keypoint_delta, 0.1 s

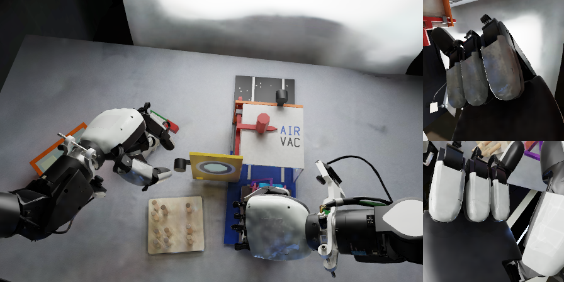R 104 627 128, -2 98 -18, 100 1 -9, 20, tips 47 94 67, 50 48 71, 28 75 5, 41 72 -10, 52 72 -28. L -80 608 238, 94 34 -8, 8 0 100, 34, tips 35 -101 74, 37 -40 76, 22 -73 10, 36 -72 -4, 50 -71 -18. Camera 731, 0 91 41, 100 0 0

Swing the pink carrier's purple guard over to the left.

R500501501504501500495501501t500500500i500500500 L500500500501500505500500494t500500500i500499500
